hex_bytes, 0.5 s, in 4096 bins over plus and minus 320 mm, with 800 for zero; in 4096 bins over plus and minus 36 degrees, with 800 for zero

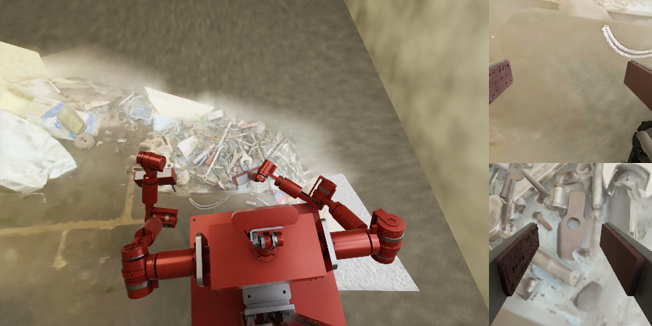R -46 1337 614, -29 84 46, 90 8 43, 50. L -411 1173 457, -1 100 -5, 100 1 9, 94. Camera 1395, -2 89 45, 100 2 0

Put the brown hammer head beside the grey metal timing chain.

8197F78067F282C8307A5800800800800800800000
